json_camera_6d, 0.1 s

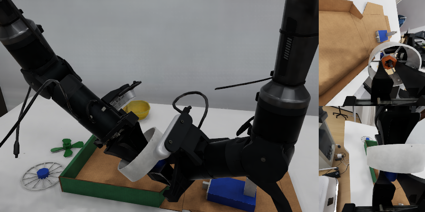R -2 119 507, -70 24 68, 43 -62 66, 34. L -34 94 500, 72 67 20, 56 -39 -73, 37. Camera 435, 0 -89 -45
{"right": {"position": [-0.002, 0.119, 0.507], "rotation": [-0.578, -0.748, -0.328, 0.428, -0.619, 0.658], "gripper": 0.034}, "left": {"position": [-0.034, 0.094, 0.500], "rotation": [0.410, -0.638, 0.651, 0.560, -0.387, -0.732], "gripper": 0.037}}

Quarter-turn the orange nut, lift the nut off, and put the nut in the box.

{"right": {"position": [-0.002, 0.119, 0.507], "rotation": [-0.578, -0.748, -0.327, 0.428, -0.619, 0.658], "gripper": 0.000}, "left": {"position": [-0.033, 0.094, 0.500], "rotation": [0.410, -0.639, 0.651, 0.561, -0.386, -0.732], "gripper": 0.000}}
